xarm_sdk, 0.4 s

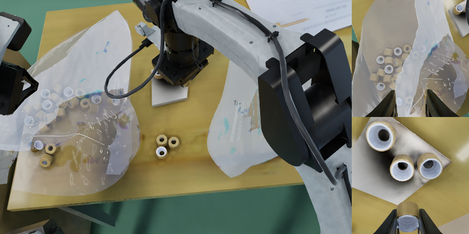R 348 26 56, -1 -1 -100, 69 -72 0, 21. L 258 279 209, 45 -18 -87, -35 -94 1, 29. Camera 0 1 700, 38 6 -92, 3 -100 -5
right.set_servo_cartesian([347.9, 25.7, 56.0, 179.9, 1.0, 44.0])
right.set_gripper_position(179)
left.set_servo_cartesian([258.5, 278.7, 209.3, 179.2, -29.1, -20.2])
left.set_gripper_position(254)

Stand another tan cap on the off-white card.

right.set_servo_cartesian([350.8, 32.2, 42.5, 179.9, 1.5, 44.5])
right.set_gripper_position(90)
left.set_servo_cartesian([258.5, 278.8, 209.4, 179.2, -29.1, -20.2])
left.set_gripper_position(246)
